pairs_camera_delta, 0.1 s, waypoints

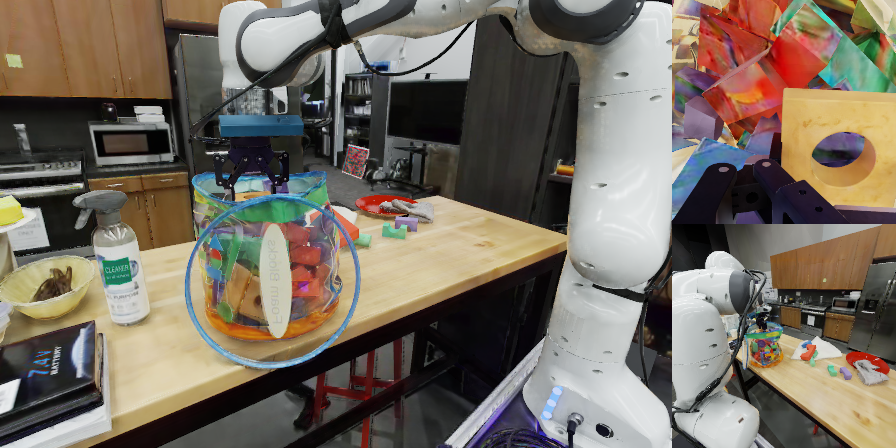R -162 -41 711, -2 94 34, -94 10 -33, 74. Camera 436, 2 -94 -34

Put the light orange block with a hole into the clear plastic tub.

position x=-6 y=+16 z=+4 rotation rx=+0.1 ry=+0.8 rz=+0.1 grip=-19
